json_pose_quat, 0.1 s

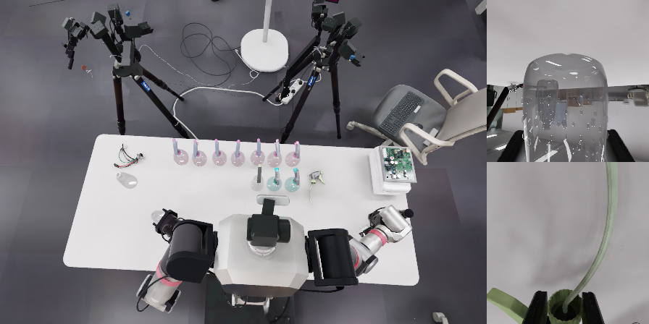R 154 -619 56, 5 -14 -99, 84 54 -3, 28. L 122 467 113, 40 75 -53, -89 46 -1, 66. Camera -6 52 1386, 32 2 -95, 5 -100 0
{"right": {"position": [0.154, -0.619, 0.056], "rotation": [0.057, 0.479, 0.875, -0.048], "gripper": 0.028}, "left": {"position": [0.122, 0.467, 0.113], "rotation": [0.416, -0.455, 0.748, 0.248], "gripper": 0.066}}

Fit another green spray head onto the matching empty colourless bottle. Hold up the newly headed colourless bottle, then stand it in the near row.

{"right": {"position": [0.153, -0.619, 0.069], "rotation": [0.058, 0.481, 0.874, -0.047], "gripper": 0.000}, "left": {"position": [0.121, 0.469, 0.128], "rotation": [0.415, -0.454, 0.748, 0.249], "gripper": 0.026}}
